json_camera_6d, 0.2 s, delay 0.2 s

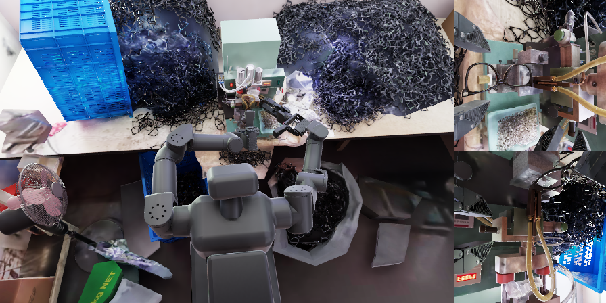R 205 -271 1349, -69 -59 42, -7 -53 -85, 39. L 107 -123 1355, 0 -29 96, 100 -3 -1, 75. Camera 1348, -1 -47 -88
{"right": {"position": [0.205, -0.271, 1.349], "rotation": [-0.724, 0.611, -0.319, -0.071, -0.526, -0.848], "gripper": 0.039}, "left": {"position": [0.107, -0.123, 1.355], "rotation": [-0.029, -0.956, -0.291, 1.000, -0.029, -0.007], "gripper": 0.075}}

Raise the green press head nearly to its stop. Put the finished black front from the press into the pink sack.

{"right": {"position": [0.201, -0.274, 1.351], "rotation": [-0.725, 0.610, -0.320, -0.070, -0.527, -0.847], "gripper": 0.038}, "left": {"position": [0.107, -0.124, 1.361], "rotation": [-0.026, -0.956, -0.292, 1.000, -0.025, -0.007], "gripper": 0.075}}
